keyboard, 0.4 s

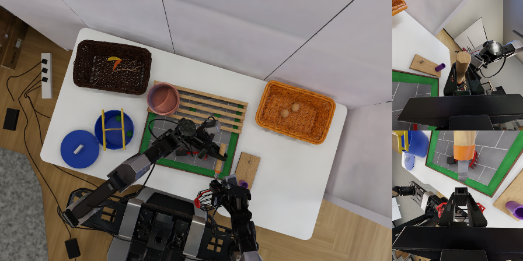R 72 1274 -165, -48 74 47, 87 45 19, 25. L 99 1190 -51, 84 7 -54, -28 -80 -54, 19. Camera 1415, 0 100 4, 100 0 0

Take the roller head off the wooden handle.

R> d1 f1 s2 x25 L> x18
